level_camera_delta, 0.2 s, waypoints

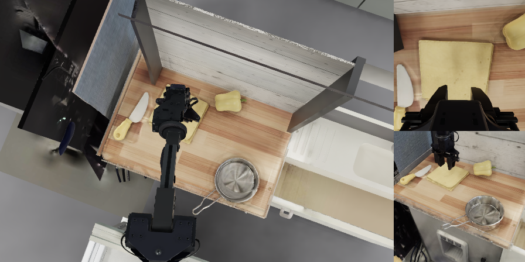R -39 945 162, -1 100 -1, 91 1 -41, 31. Camera 1005, 0 99 13, 100 0 0

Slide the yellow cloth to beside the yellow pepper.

R496507508501498498499
